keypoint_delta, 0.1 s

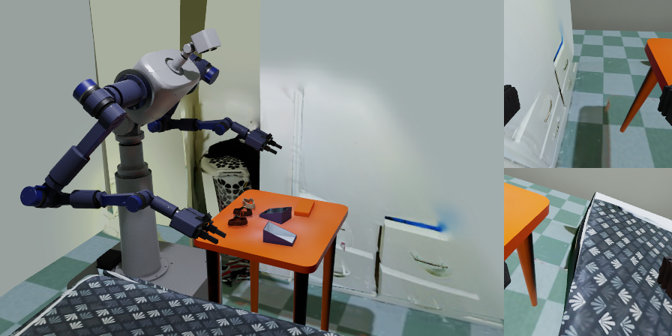R -111 745 1378, 88 37 -31, -22 -27 -94, 82. L 121 706 2197, 86 40 -31, -33 -2 -94, 82. Camera 858, 0 34 94, 100 0 0

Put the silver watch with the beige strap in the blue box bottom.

R500499498501500500501500500 L502509473488507492494514490
